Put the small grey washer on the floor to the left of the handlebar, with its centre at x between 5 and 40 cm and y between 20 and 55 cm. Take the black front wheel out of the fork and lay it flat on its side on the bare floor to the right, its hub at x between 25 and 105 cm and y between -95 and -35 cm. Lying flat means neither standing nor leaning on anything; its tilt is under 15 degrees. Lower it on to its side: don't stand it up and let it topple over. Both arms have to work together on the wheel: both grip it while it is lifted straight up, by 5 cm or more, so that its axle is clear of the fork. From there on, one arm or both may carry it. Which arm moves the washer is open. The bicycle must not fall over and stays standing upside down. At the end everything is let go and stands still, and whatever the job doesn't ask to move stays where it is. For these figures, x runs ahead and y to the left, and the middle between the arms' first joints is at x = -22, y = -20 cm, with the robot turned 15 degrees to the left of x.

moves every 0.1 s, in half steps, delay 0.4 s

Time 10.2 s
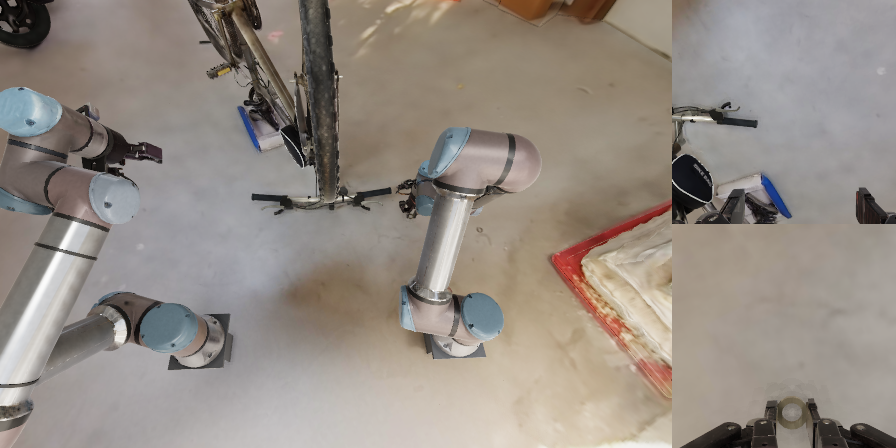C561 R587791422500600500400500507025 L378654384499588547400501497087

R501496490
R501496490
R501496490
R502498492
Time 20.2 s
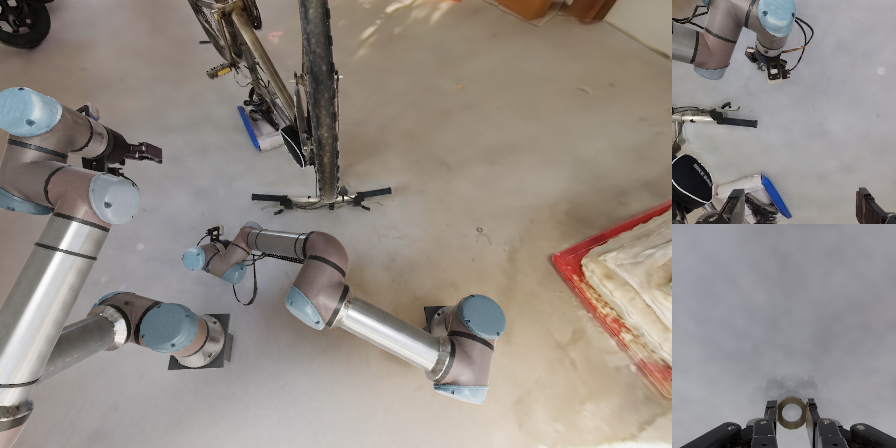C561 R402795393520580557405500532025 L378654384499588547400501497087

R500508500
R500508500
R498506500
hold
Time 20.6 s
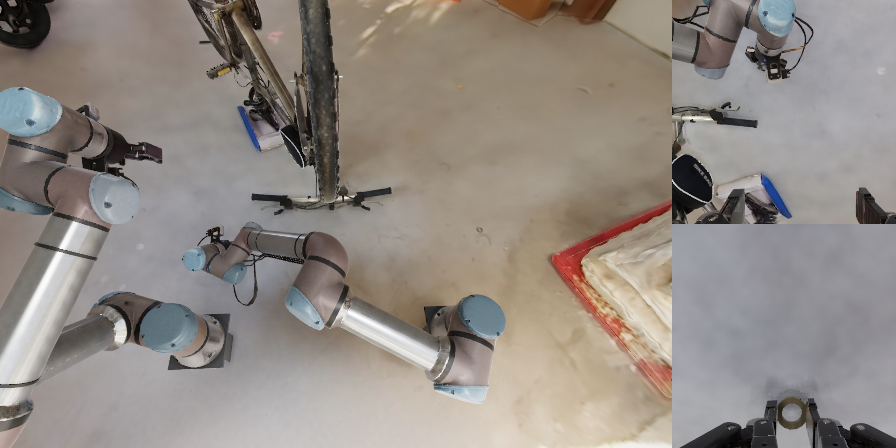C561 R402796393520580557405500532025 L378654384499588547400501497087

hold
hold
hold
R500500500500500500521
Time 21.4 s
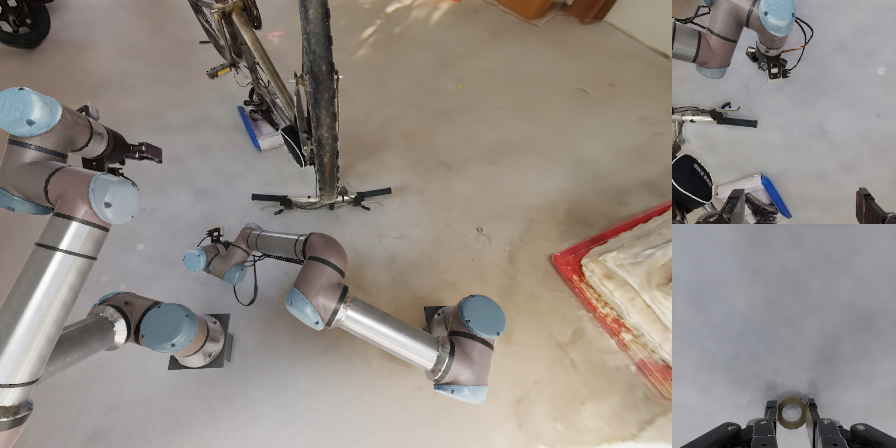C561 R402797393519580557405500532025 L378654384499588547400501497087

R500498500
hold
hold
hold
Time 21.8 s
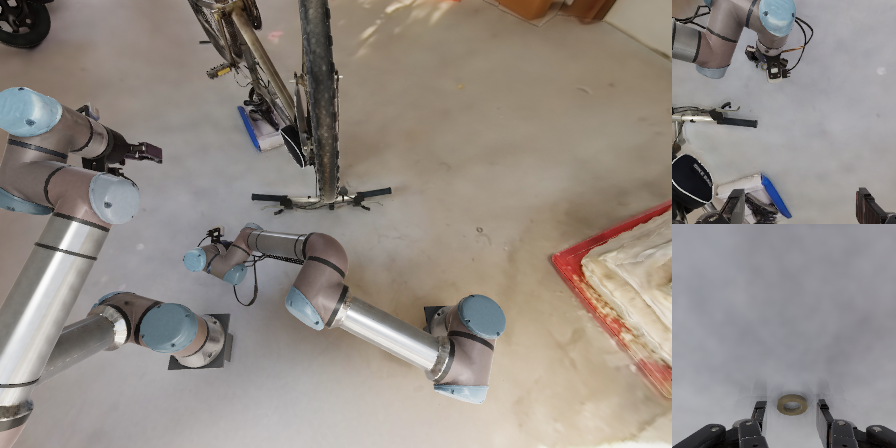C561 R402797393520580557405500532046 L378654384499588547400501497087

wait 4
R498486494500500500540
R497476488500500500540
R495466484500500500540
R497462478500500500540
R497460478500500500531
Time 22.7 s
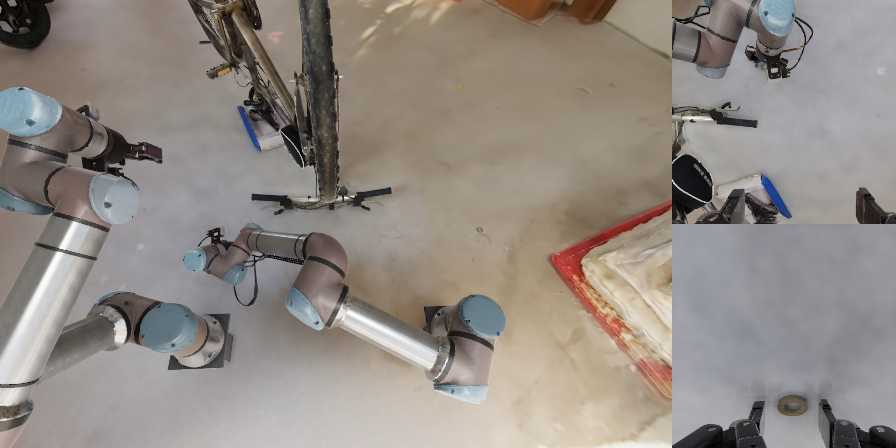C561 R402797393520580557405500532046 L378654384499588547400501497087

R497470482500500500516
R497480486
R500488492
R500494496
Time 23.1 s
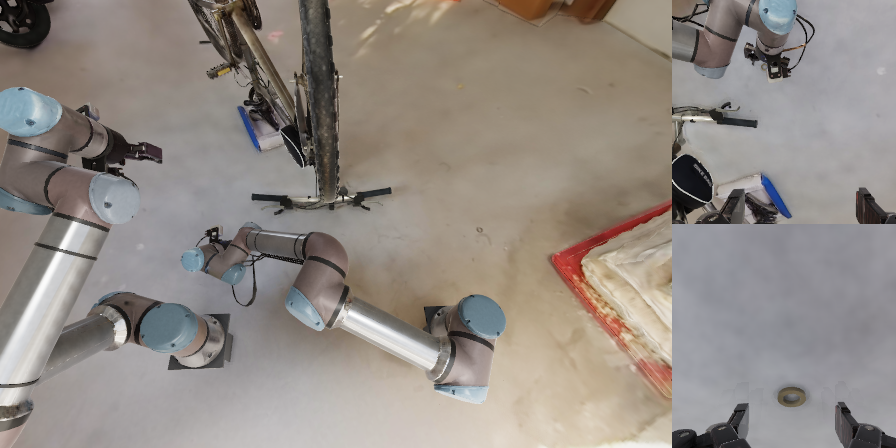C561 R402793391519580557405500532085 L378654384499588547400501497087

hold
hold
hold
R500494496
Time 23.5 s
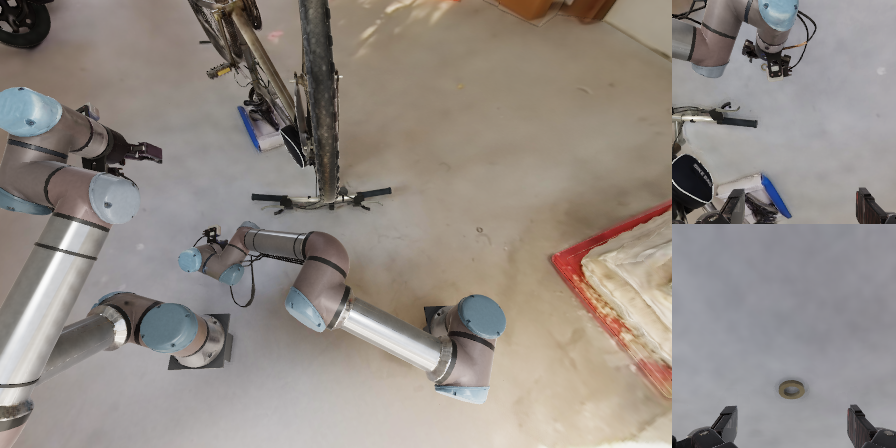C561 R401791390519580557405500532087 L378654384499588547400501497087

R498474492500498502500
R493442486
R487402479502494506500
R484360469502492508500
R485320457505490510500
R489282445505488514500
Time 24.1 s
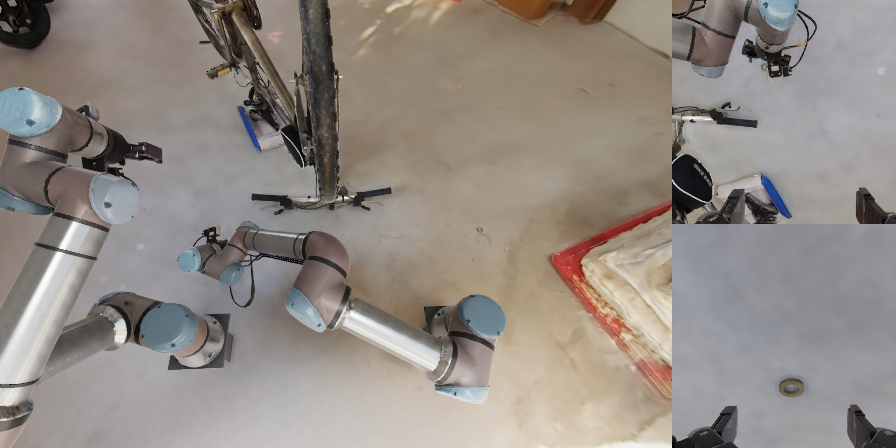C561 R401789389519580557405500532087 L378654384499588547400501497087

R498248430505486516500
R502300442505488514500
R514280431505486514500
R531262420505484516500
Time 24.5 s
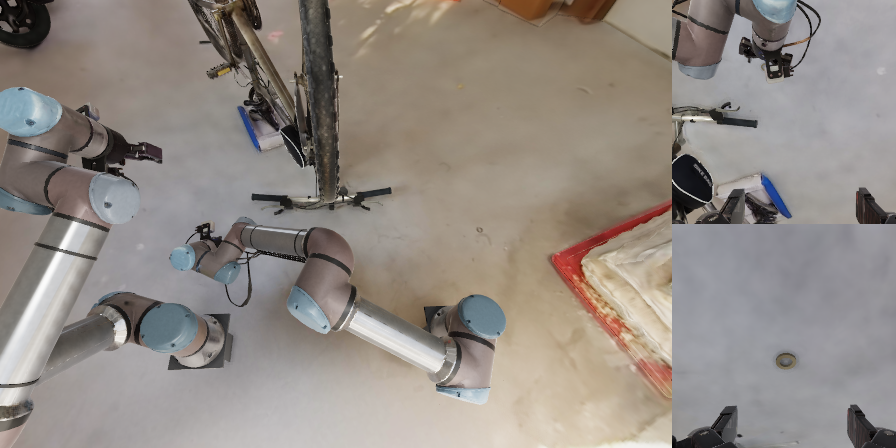C561 R399771386514580559404496529087 L378654384499588547400501497087

R528308434505488514500
R545280419505486516500
R566260404505484518500
R559306420505488514500
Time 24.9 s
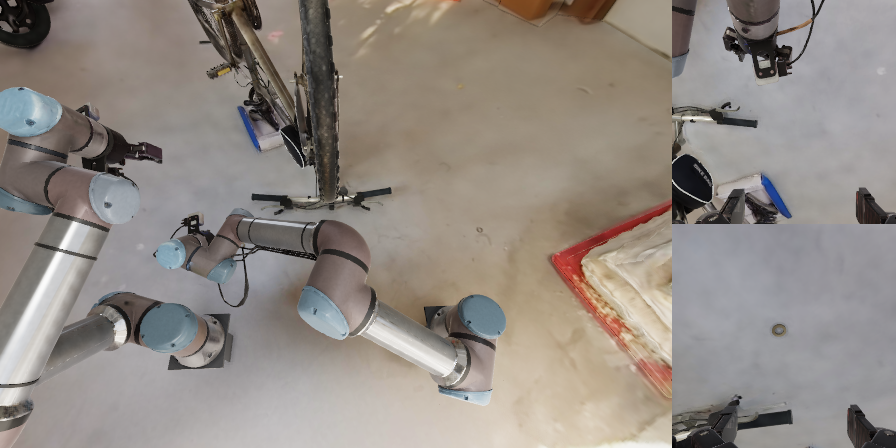C561 R400743378506579561403490524087 L378654384499588547400501497087

R582284405505484516500
R606272393507484518500
R591320412505486516500
R616304399505484518500
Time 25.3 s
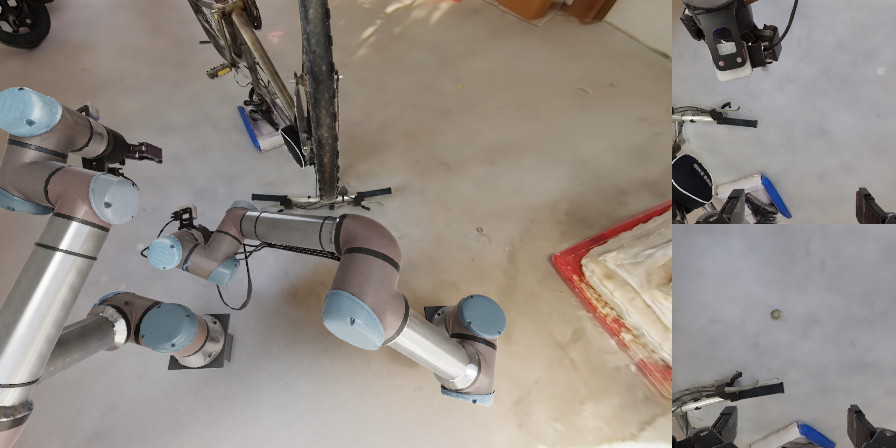C561 R405716368497578563403482517087 L378654384499588547400501497087

R639302387507482520500
R617344409505486516500
R642338397507484518500
R664344392507482520500
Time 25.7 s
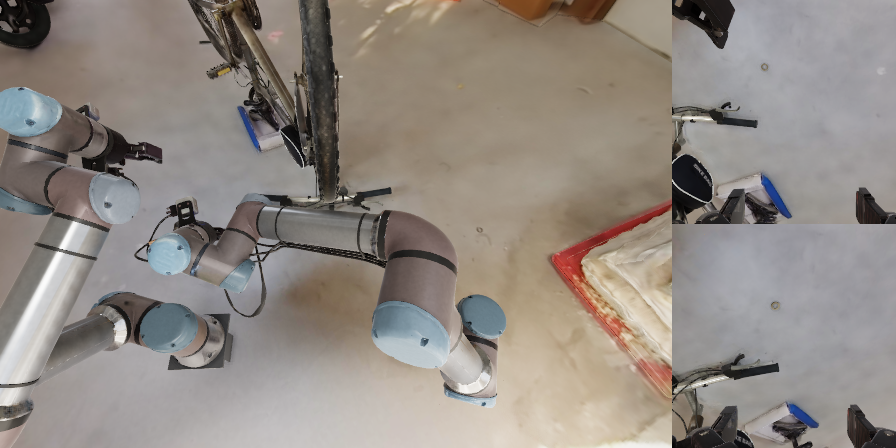C561 R416691356488576564404476511087 L378654384499588547400501497087

R635380413505486516500
R656380406505484518500
R672390403505484518500
R694396396507482520500
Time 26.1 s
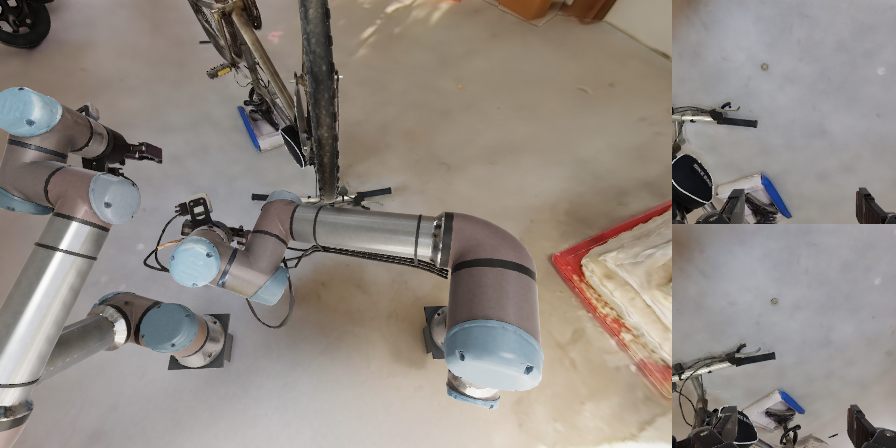C561 R432670344478573565405468504087 L378654384499588547400501497087

R708406393507482522500
R708426399507480522500
R701446407507482520500
R685466418507482520500
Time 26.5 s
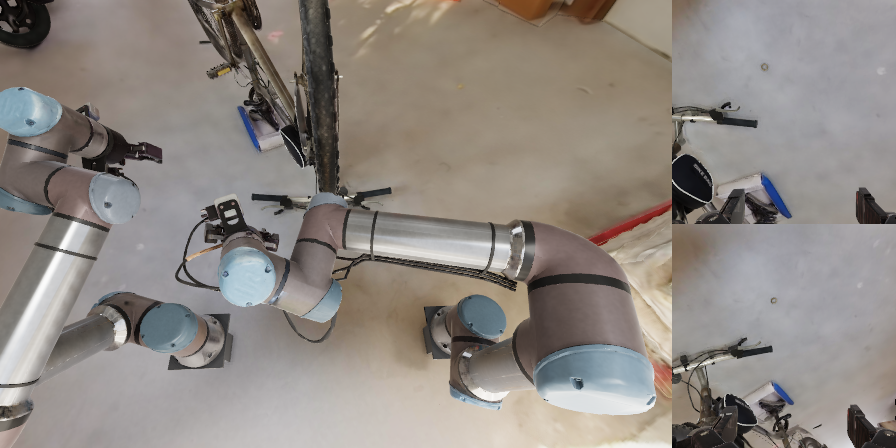C561 R452654332468569565408461497087 L378654384499588547400501497087

R666482430505484518500
R645494441505486516500
R619502453505488512500
R594506462505492510500
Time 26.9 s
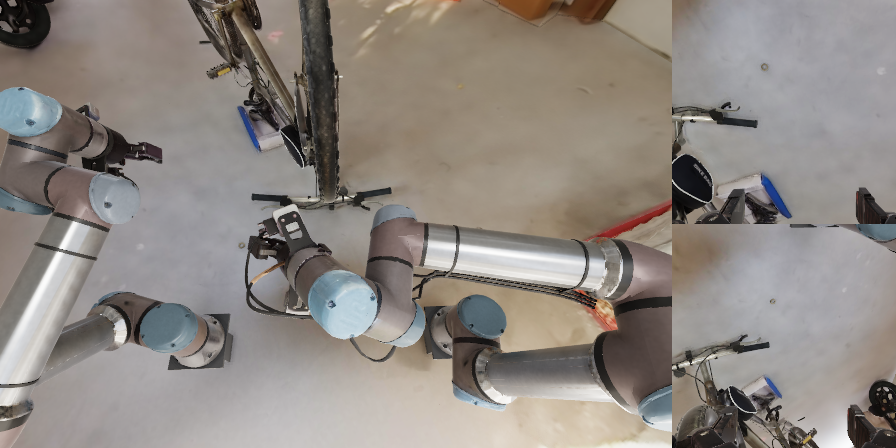C561 R477645320457564564412453489087 L378654384499588547400501497087

R567506474502494506500
R541506483
R524504493
R512504495
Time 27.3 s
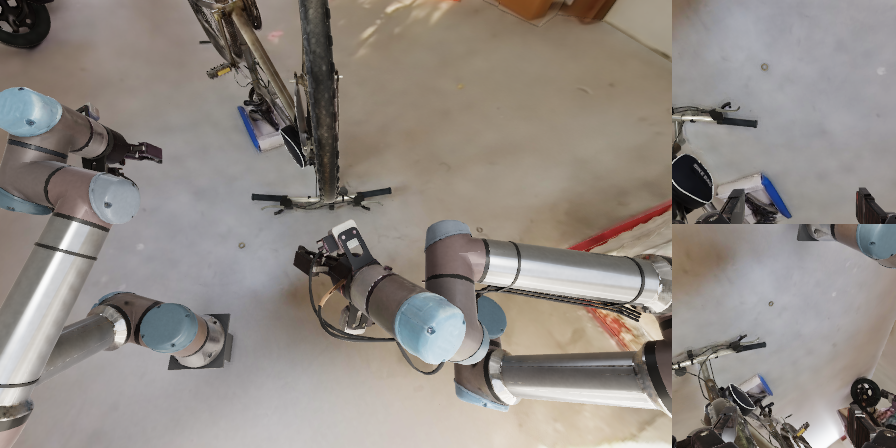C561 R494644313450560563416448483087 L378654384499588547400501497087

R504504498
hold
hold
hold
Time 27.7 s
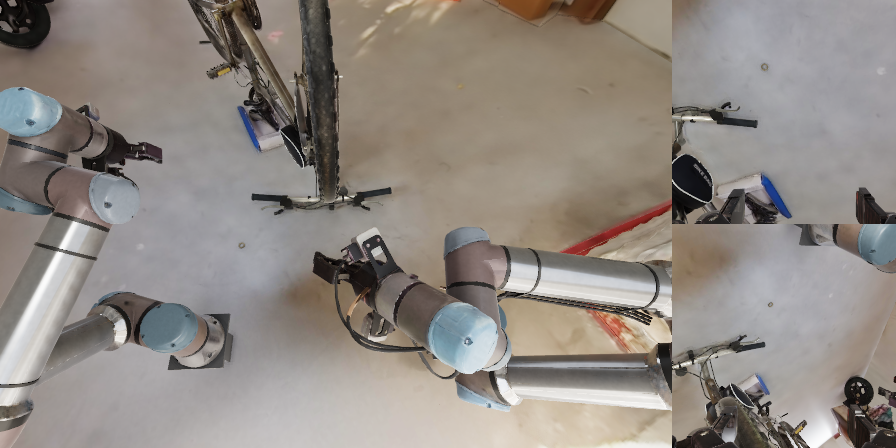C561 R499644311448558562418447481087 L378654384499588547400501497087

R496494506
R489470523502500496500
R481434549505498492500
R473388582509498487500
R471346614513496481500
R475308646517496477500
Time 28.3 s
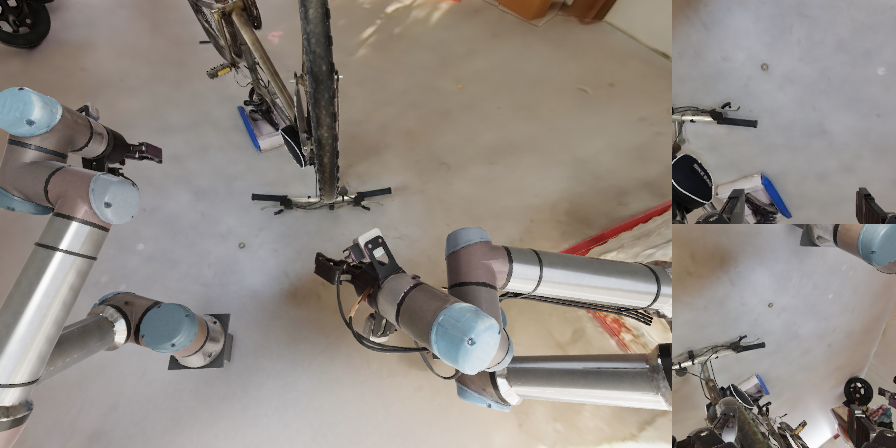C561 R499644312448559562417447481087 L378654384499588547400501497087

R489280671518494475500
R497324638515496479500
R511312648517496477500
R530302652519494477500
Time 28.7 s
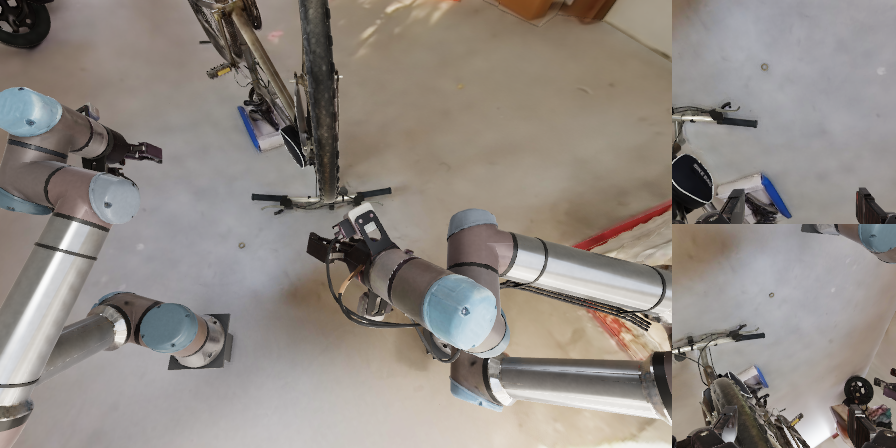C561 R496630322451559564415453478087 L378654384499588547400501497087

R528342623515496481500
R544330630517494479500
R556326629519494479500
R568322628521494477500
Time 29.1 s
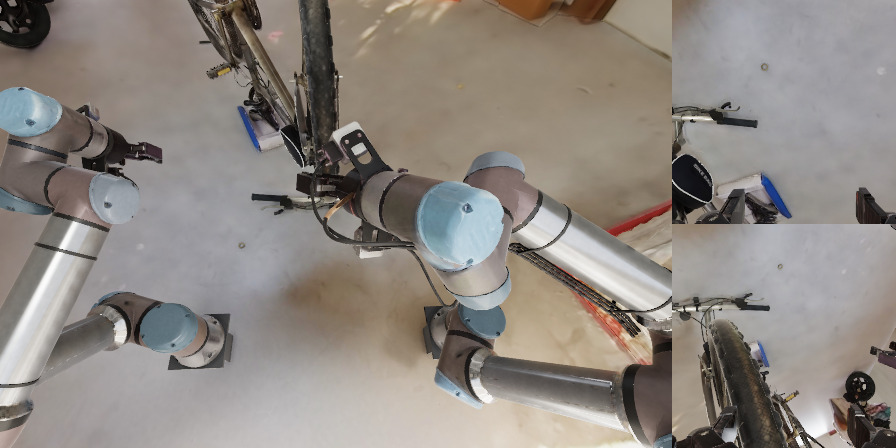C561 R496606340455559567411463473087 L378654384499588547400501497087

R576330620521496477500
R572354600519496479500
R559390573515498483500
R539428548509498489500
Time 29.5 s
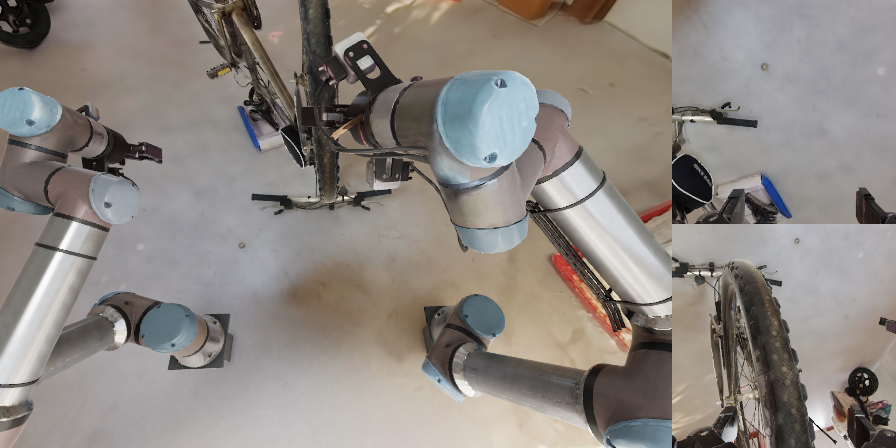C561 R501585356459558570409473469087 L378654384499588547400501497087

R524458527506500494500
R511478515
R504488508
R502494504
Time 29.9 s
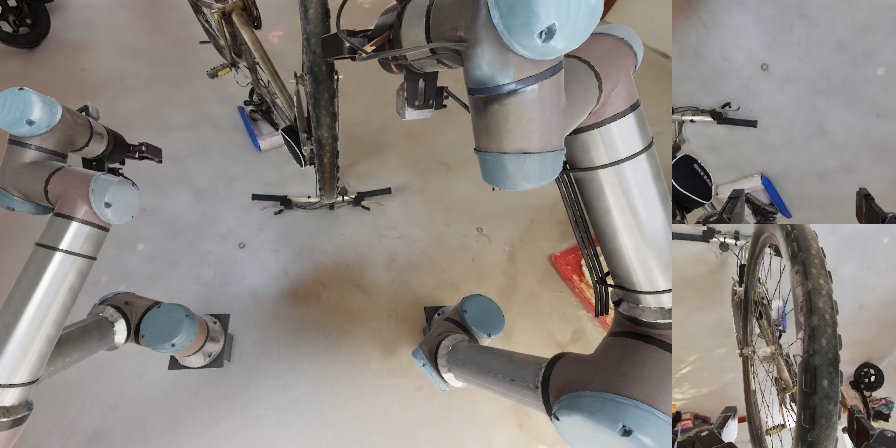C561 R509569367462556574408483466087 L378654384499588547400501497087

R502496502
hold
hold
L504512500496500502500
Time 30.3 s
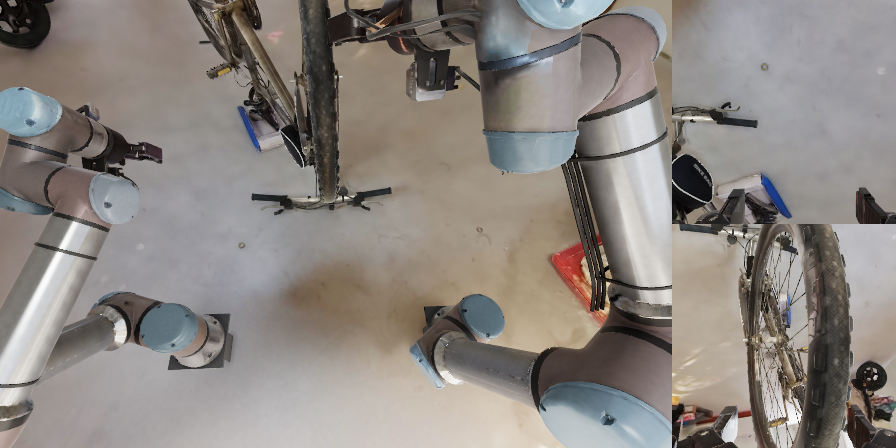C561 R510566369463555575407485466087 L378654384499588547400501497087

L514548499482500507500
L528598494465500516500
L539654486444502530500
L548698467425502549500
L547722445414506569500
L537722424410512592500
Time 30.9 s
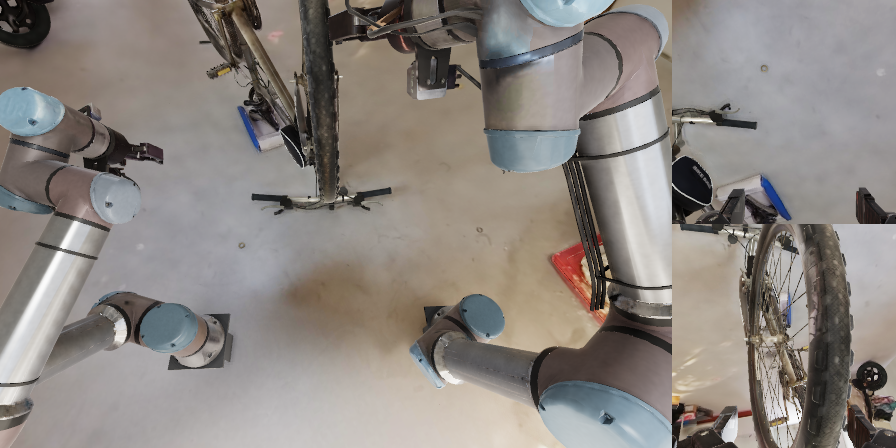C561 R510566369463555575407485466087 L379657384498590544400499497087

L522700410411520612500
L506658409420530629500
L495608420433542640500
L492556442447554646500
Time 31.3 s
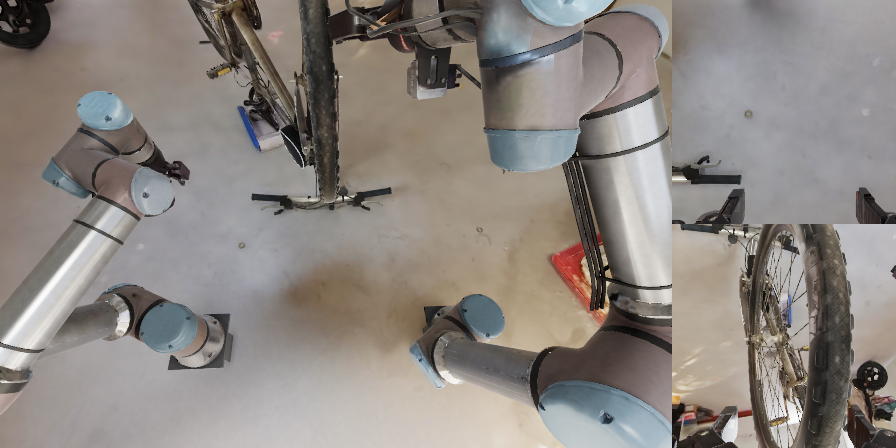C561 R510566369463555575407485466087 L385682379479597513402478502087

L498510470461564643500
L512478495472568632500
L527460514481568615500
L538454524488562595500
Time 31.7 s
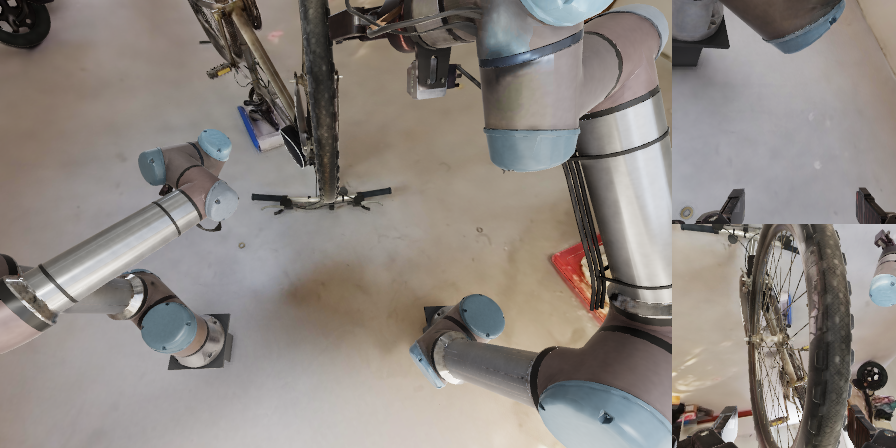C561 R510566369463555575407485466087 L386701368432572489428436528087

L535462522492548569500
L527472516497532544500
L519484511497520524500
L510492505499510512500
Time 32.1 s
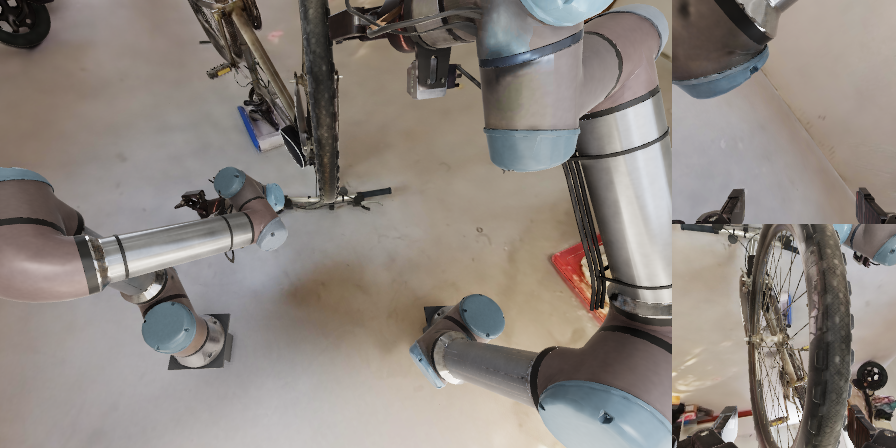C561 R510566369463555575407485466087 L387699367404526507480416550087

L504496504500506506500
hold
hold
hold
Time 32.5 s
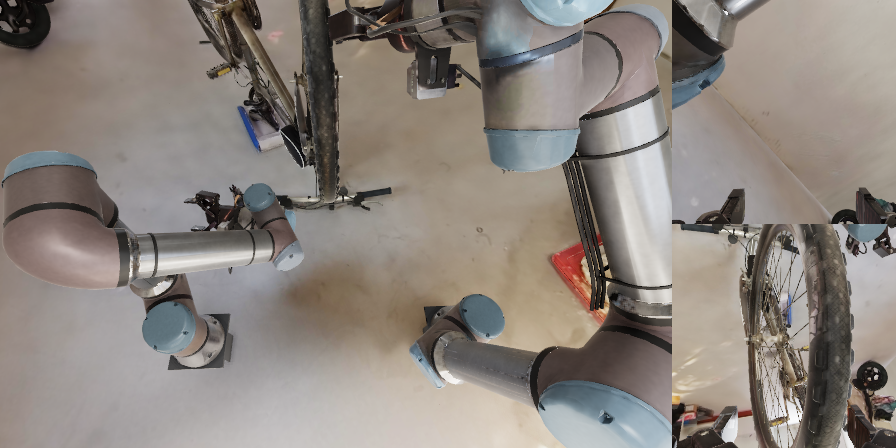C561 R510566369463555575407485466087 L390696369402509519502415553087

L504496502500504506500
L516488507499514518500
L539474518498528536500
L570458530495548556500
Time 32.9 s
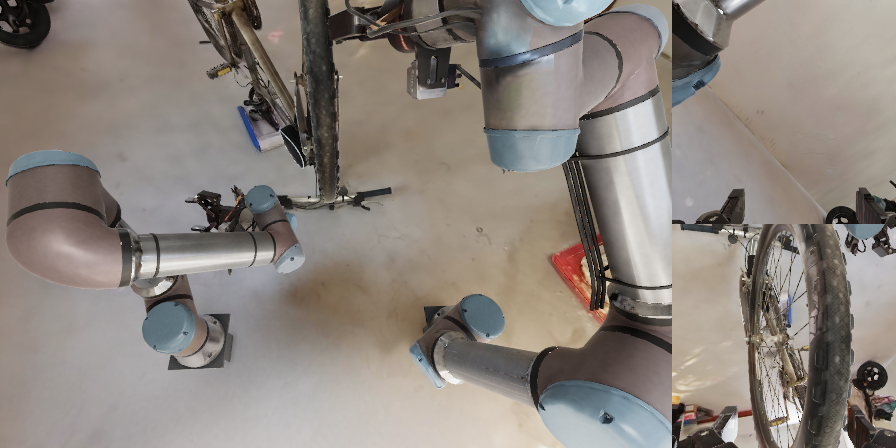C561 R510566369463555575407485466087 L391696370402508520504415552087

L613444541495570578500
L663436546494590595500
L719438543495608607500
L770450529493620615500
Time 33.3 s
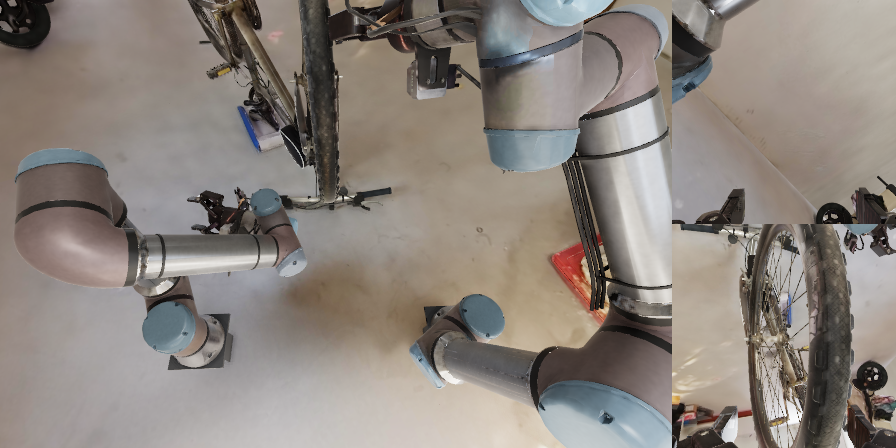C561 R510566369463555575407485466087 L393694371404499528516416552087

L725466516493594589500
L752486492492596591500
L766508465490596591500
L712514465490574573500
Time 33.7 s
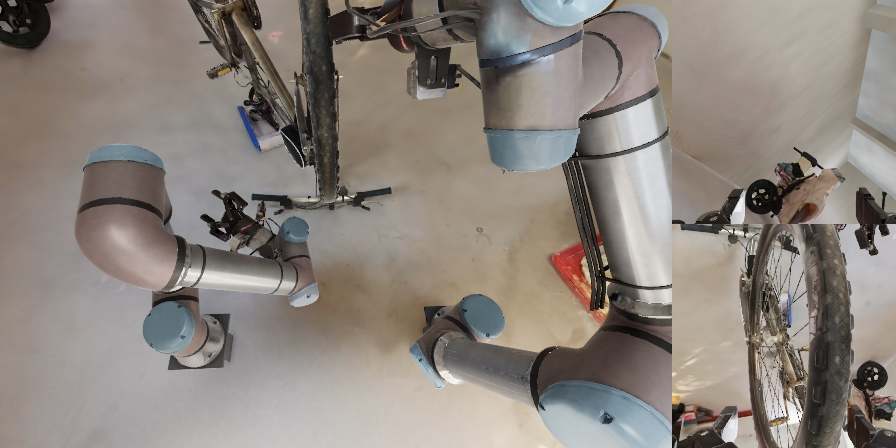C561 R510566369463555575407485466087 L413686377429465561565434537087

L725532442489576577500
L720548422491572577500
L713558409491570577500
L689562406492560571500
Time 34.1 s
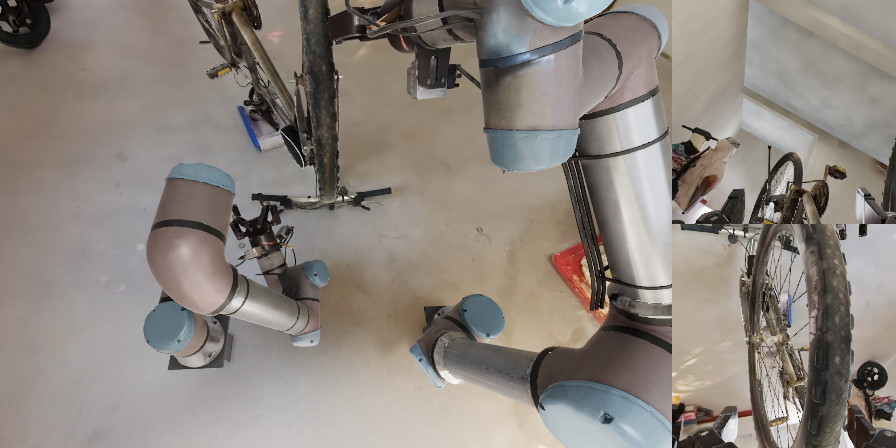C561 R510566369463555575407485466087 L444684376477449583594466505087

L641552421495546554500
L591538444496528536500
L552522467499516522500
L527512482499508510500
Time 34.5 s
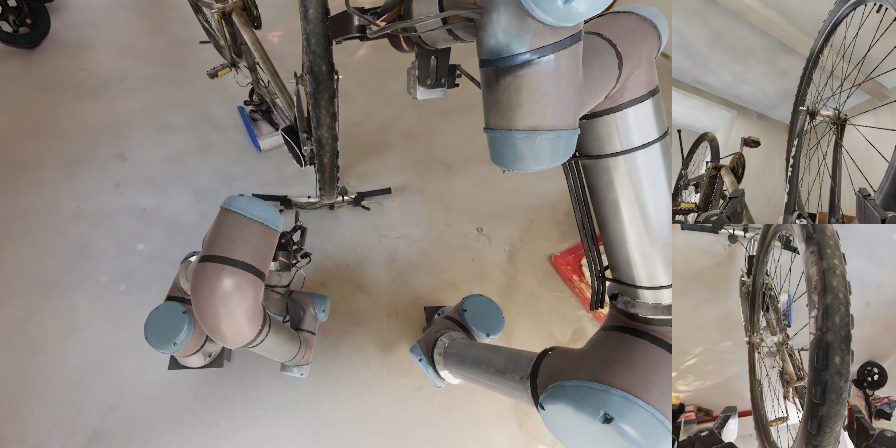C561 R510566369463555575407485466087 L470689367518452586597496477087

L511506491500504506500
L506502496
hold
hold
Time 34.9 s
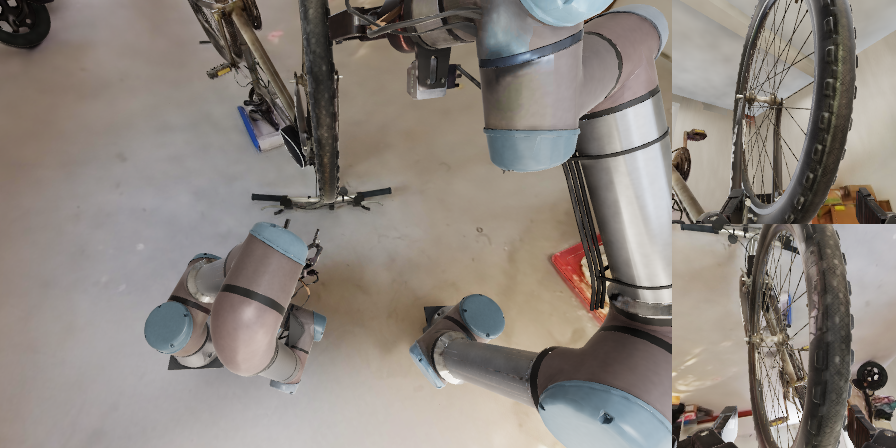C561 R510566369463555575407485466087 L481694361535457583593510466087

hold
hold
R490504503 L508492503500496500500
R478508507 L514484507500494500500
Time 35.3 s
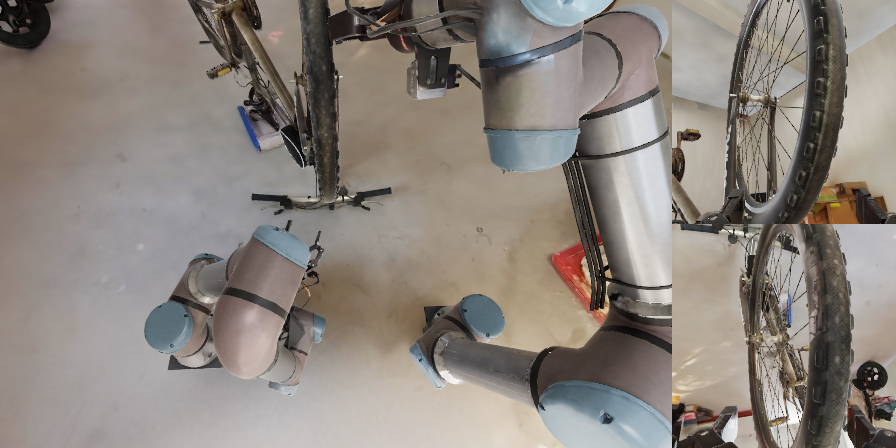C561 R510566369463555575407485466087 L481694360537457583593512465087

R471510510 L523476511500490498500
R469512512 L523474511500490498500
R465512512 L525470512500488498500
R463512512 L527468512500488500500
R461514512 L529466512500486500500
R465512512 L527470512500488500500
R465510512 L527470512498486500500
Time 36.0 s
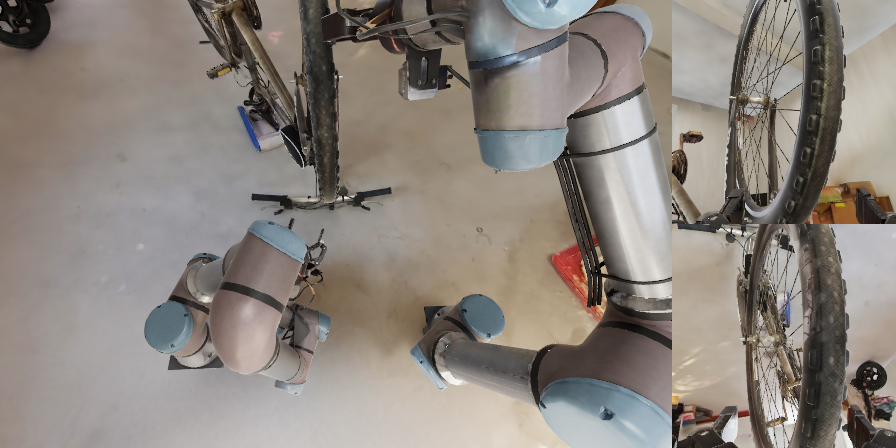C561 R507567370463555575407485466087 L484691361533457584594511468087

R465510512 L527468514498486498500
R463512514 L529466514498486498500
R467510512 L525470512500488498500
R469514516 L525470516500490498500
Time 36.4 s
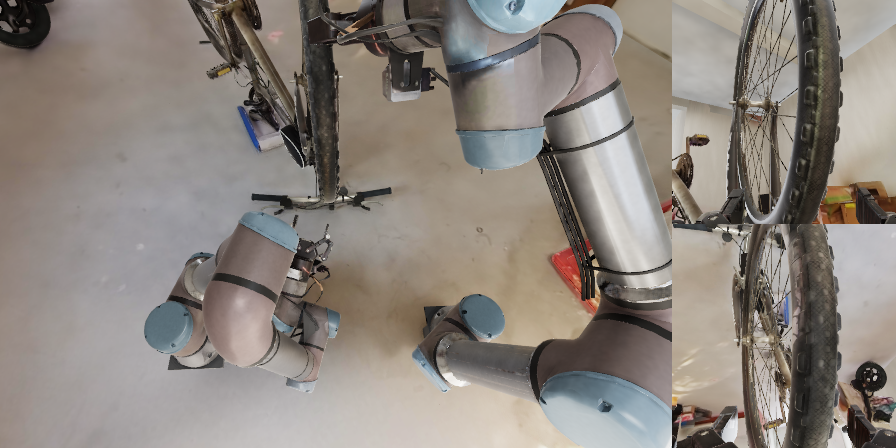C561 R503569371463555575407485466087 L487688363529457586596512473087

R471514520 L523470521500492500500
R473516524 L522470525500494500500
R475518524 L520470525
R477520523 L516474525
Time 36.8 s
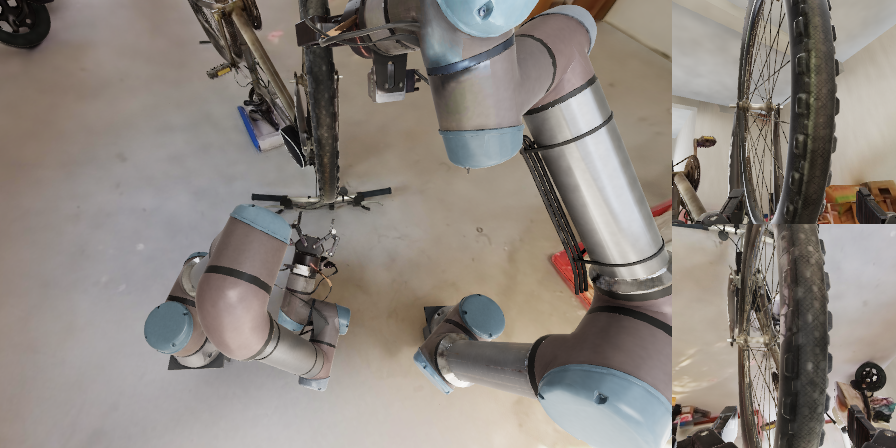C561 R498570373463555575407485466087 L491684364524458587597511478087

R481518523 L514478527
R485518523 L510480525
R487516523 L510484525
R489516521 L507486524
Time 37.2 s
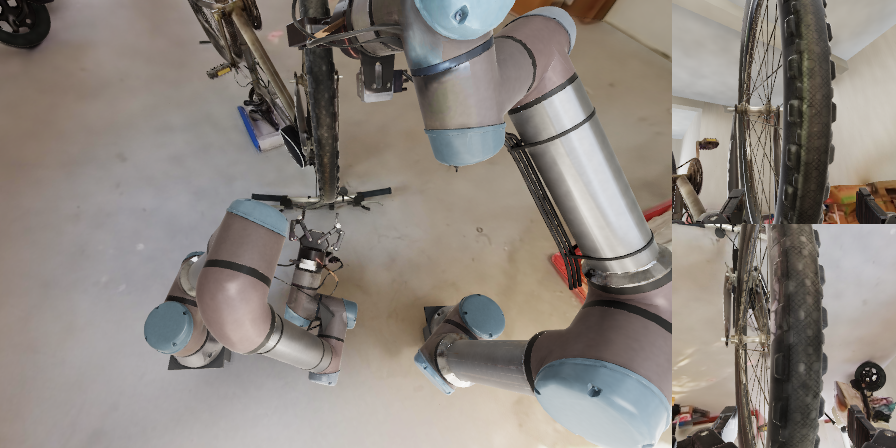C561 R495572375463555575407485466087 L493681367522458588597512481087

R491514519 L505488522
R491512517 L505490520
R493512514 L505490518
R493512514 L503492516
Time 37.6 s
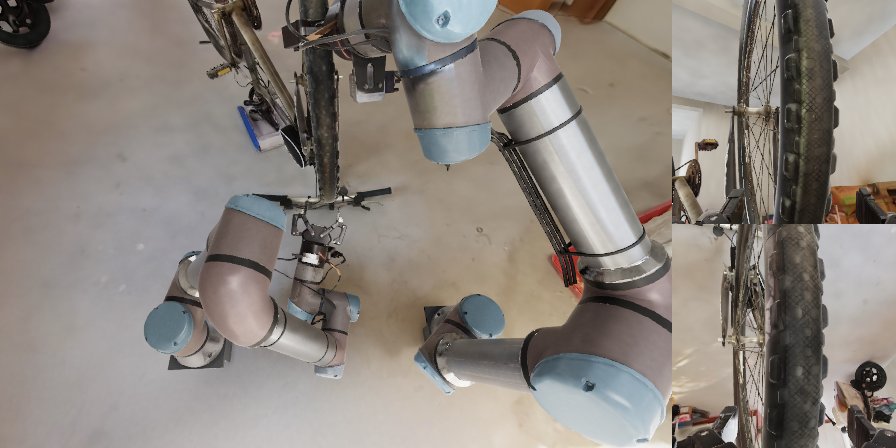C561 R494574378463555575407485466087 L495679370522458588597511481087

R495510512 L503492514
R495510512 L503492514
R495510512 L503494512
R495508510 L503494512
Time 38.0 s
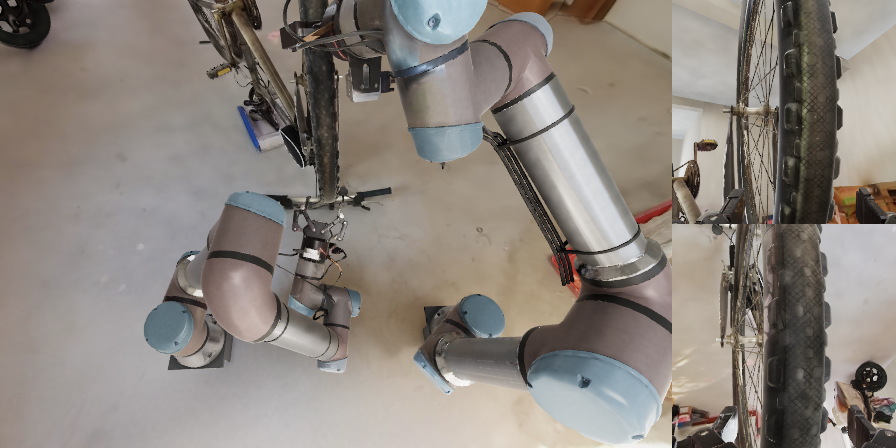C561 R493575379463555575407485466087 L495678372522458588597511481087

R495508510 L503494510
R497508510 L503494510
R497506508 L502494508
R497506508 L502494508
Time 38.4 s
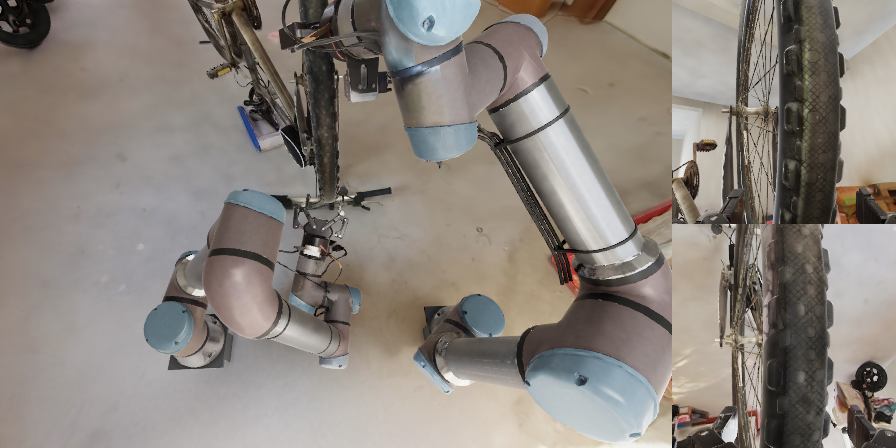C561 R492576381463555575407485466087 L496677374522458588597511481087

R497506508 L502496508
R497506508 L500496508
R497506508 L500496508
R497506508 L500496508
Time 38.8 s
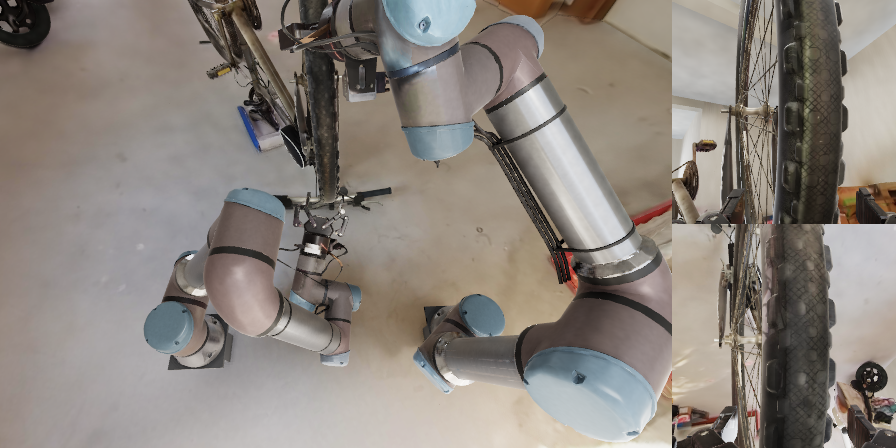C561 R492576381463555575407485466087 L496676375522458588597511481087

R497506508 L502496508
R497506508 L502496508
R497506508 L502494508
R496506506 L500496506
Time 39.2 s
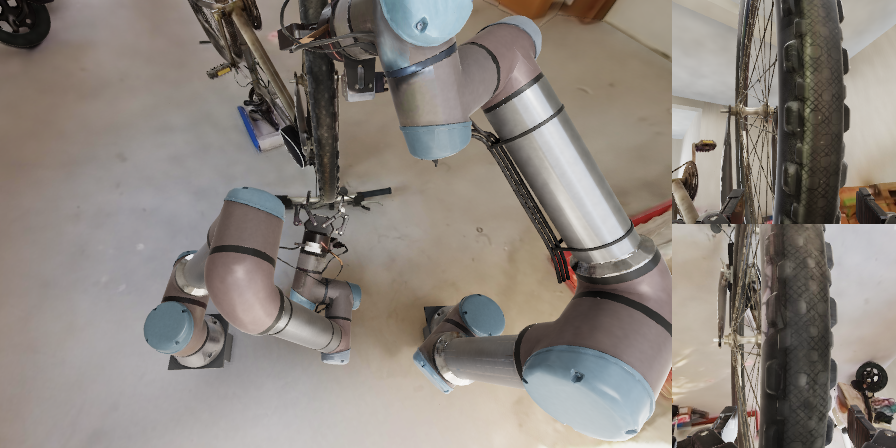C561 R491577382463555575407485466087 L496676376522458588597511481087

R498506504 L500496504
R498504504 L500498504
R498504502
hold
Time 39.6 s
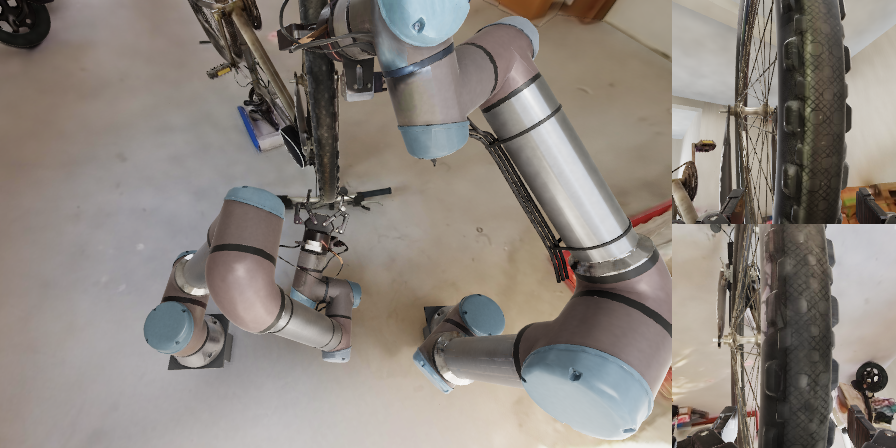C561 R491577383463555575407485466087 L496676376522458588597511481087

hold
hold
hold
R500502502 L502498500
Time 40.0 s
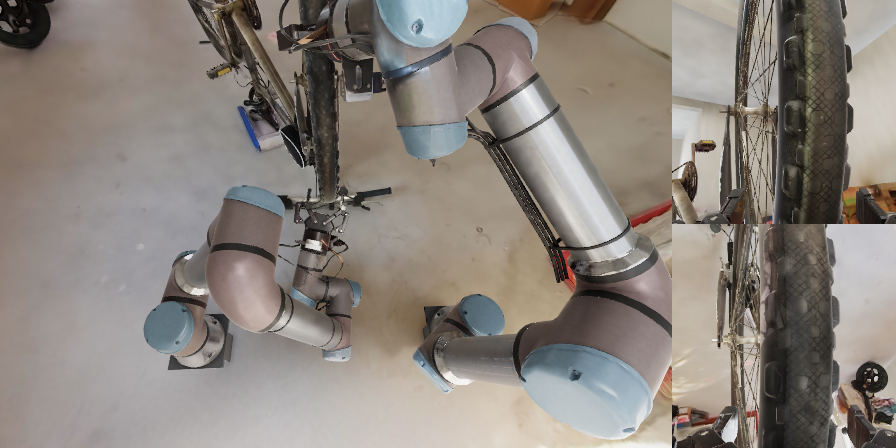C561 R491578383463555575407485466087 L496675377522458588597511481087

R502500502
R502500502500500500460 L502500500500498500460
R502500502500500500460 L502500500500498500460
R502500502500500500460 L502500500500498500460
hold
R502498500500500500460 L500502500500500500460
R502498500500500500460 L500502500500500500460
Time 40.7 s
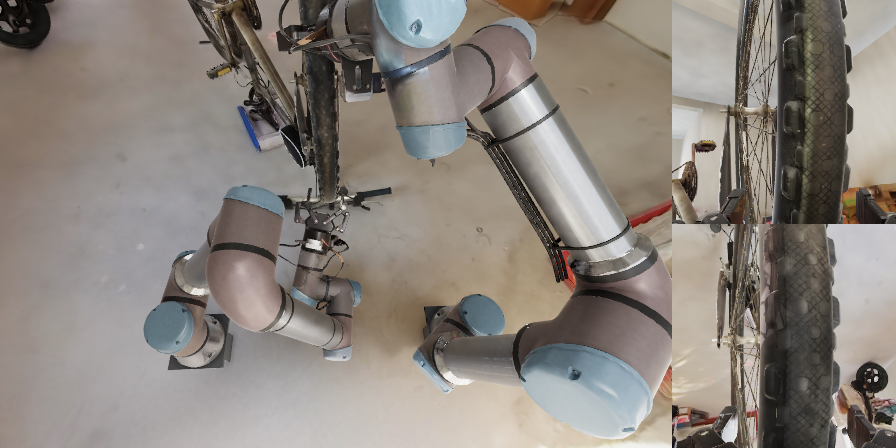C561 R491578383463555575407485466087 L497675377522457588598511481087

R502500500500500500460 L498502500500500500460
R502500500500500500460 L498502500500500500460
R502498500500500500460 L498502500500500500460
L498500500
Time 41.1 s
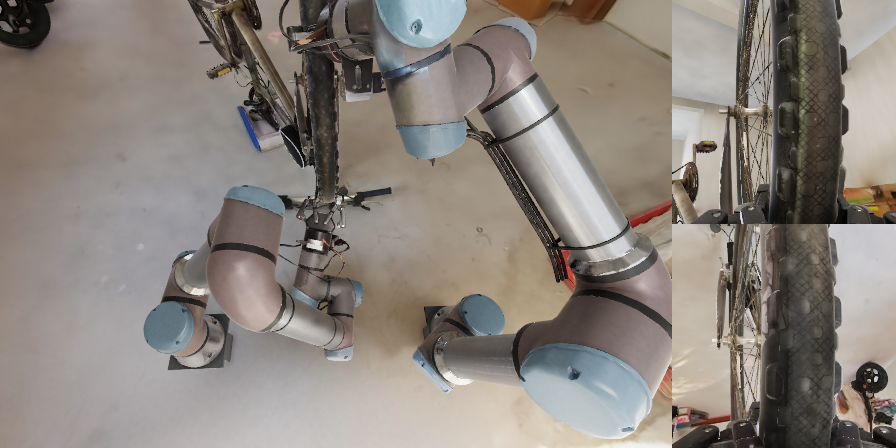C561 R491578383463555575407485466050 L497675377521457588598511482050

L498500500
L498500500
L500500500
L500500500
L500500500
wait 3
R502496500 L498498498
R500496500
R500494500
R500494498 L498496498
R500494498 L498496498
R500492498 L498496500
R502492498 L498494500
R502492498 L498494500
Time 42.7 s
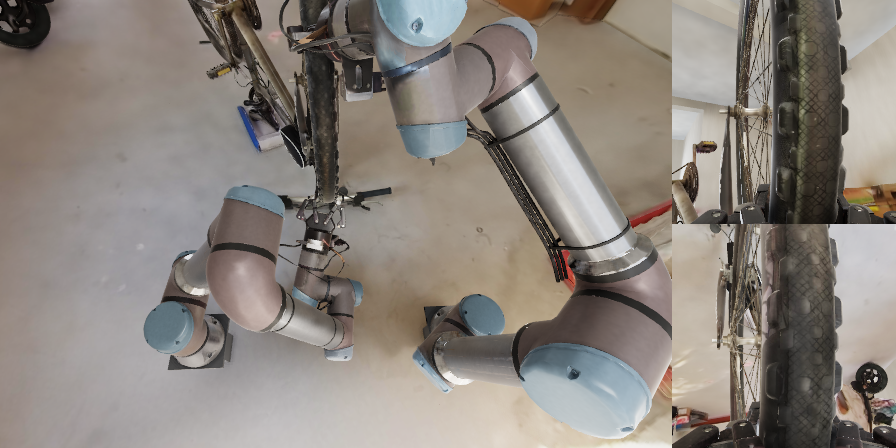C561 R491578383463556575407485466050 L497675377521457588598511482050

R502490498 L498492500
R502490498 L498492500
R502490498 L498492500
R502490498 L498492500
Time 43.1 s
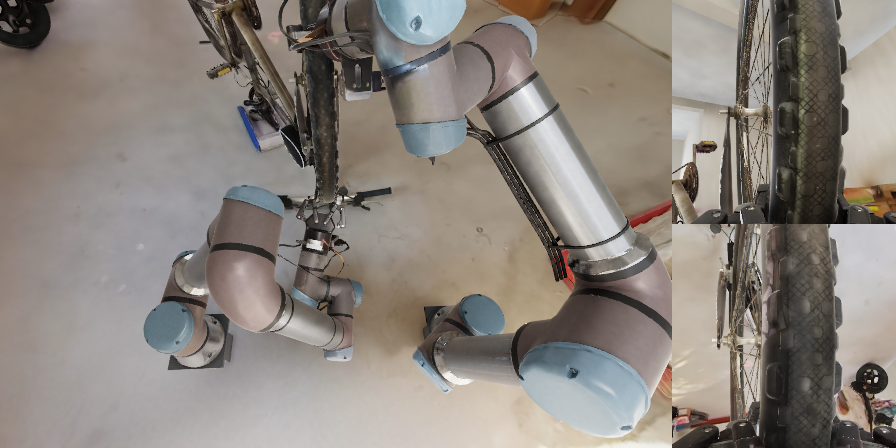C561 R491578384463556574407485466050 L497675377521457588598511482050

R502490498 L498492500
R502490498 L498492500
R502490498 L500492500
R500488498 L500492500
